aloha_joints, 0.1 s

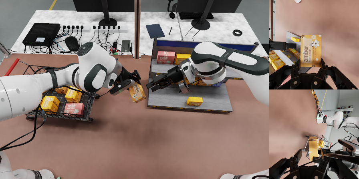R joints 22 1 8 -120 69 117 147, 423 -63 354, -23 83 -50, -29 43 85, 68. L joints -53 4 7 -116 -26 144 136, 452 20 329, 13 -49 -86, -23 83 -50, 63. Camera -6 10 1011, 54 1 -84, 2 -100 0
[-0.925, 0.064, 0.122, -2.025, -0.449, 2.521, 2.372, 0.70, 0.380, 0.019, 0.136, -2.102, 1.211, 2.047, 2.574, 0.76]

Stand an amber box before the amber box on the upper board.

[-0.922, 0.079, 0.124, -2.017, -0.452, 2.519, 2.374, 0.25, 0.379, 0.015, 0.136, -2.107, 1.212, 2.046, 2.571, 0.76]
